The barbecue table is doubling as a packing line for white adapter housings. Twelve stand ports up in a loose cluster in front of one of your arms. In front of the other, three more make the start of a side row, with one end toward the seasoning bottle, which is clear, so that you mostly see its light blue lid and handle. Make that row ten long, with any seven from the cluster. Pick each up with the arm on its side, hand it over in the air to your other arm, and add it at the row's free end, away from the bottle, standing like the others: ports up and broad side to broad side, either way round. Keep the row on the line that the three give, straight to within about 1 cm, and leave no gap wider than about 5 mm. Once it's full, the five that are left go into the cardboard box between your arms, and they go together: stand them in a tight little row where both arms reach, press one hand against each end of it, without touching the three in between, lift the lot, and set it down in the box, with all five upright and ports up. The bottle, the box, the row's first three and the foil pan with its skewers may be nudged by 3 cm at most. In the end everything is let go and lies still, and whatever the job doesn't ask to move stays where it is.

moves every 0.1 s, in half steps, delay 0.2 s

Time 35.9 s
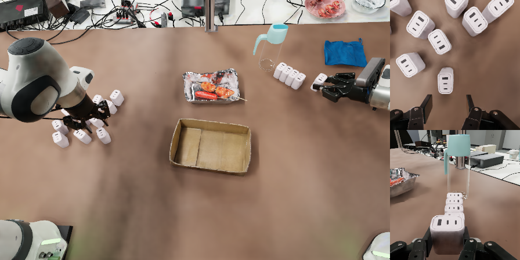C562 R603675390434543561568500574044e612545296 L406669343501600499589500546054e374523264

R503522516 L493514519
R503512513 L496508520
R503508510 L496508520
R504508507 L496508517
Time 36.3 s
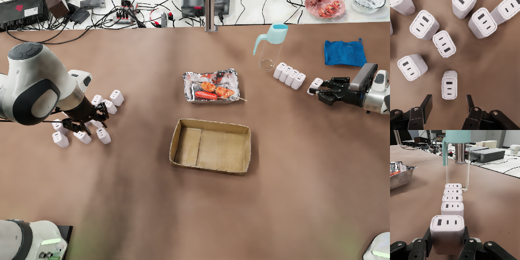C562 R603681391434543561568500574044e609550301 L404672344501600499588500548054e374523266

R504508505 L498506513
R504508505 L501504510
R503506503 L504502507
L503500503
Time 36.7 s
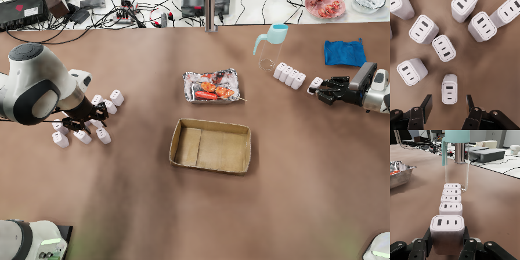C562 R603681392434544561567500574044e608551301 L403673345500600500588500547054e374524268

hold
hold
hold
hold
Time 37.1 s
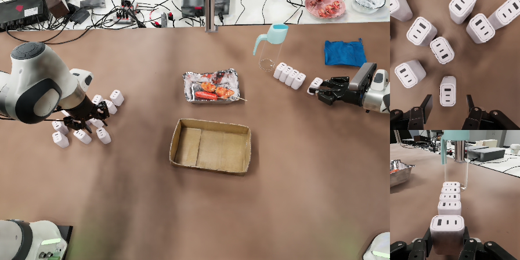C562 R604682392434544560567500574044e608552302 L403673346500600500588500547054e374524269

hold
hold
hold
hold
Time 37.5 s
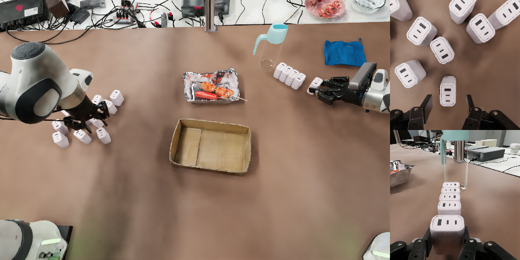C562 R604682392434544560568501574044e608552302 L403673346500600500588500547054e374524269

hold
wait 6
R487508509503500503490 L497510497
R474518519505502506490 L496524495
R467526529507502508490 L495544494
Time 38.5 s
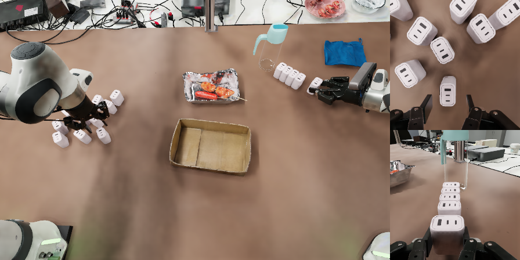C562 R604682392434544560568501574044e608552302 L403673346500600500588500547054e374524269

R461538534508500506490e462556530 L495562497
R466538531505498503490e460556527 L497568500
R472536526 L498566504
R484528519 L498548507
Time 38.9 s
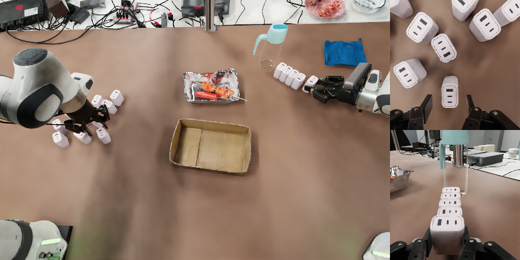C562 R599683395433539563569502573044e606555303 L403677345500600500588500547054e375525272

R495516515 L499532508
R502510511e470524502 L499518511
R505506509e467524499 L500512513
R501508504 L502510514
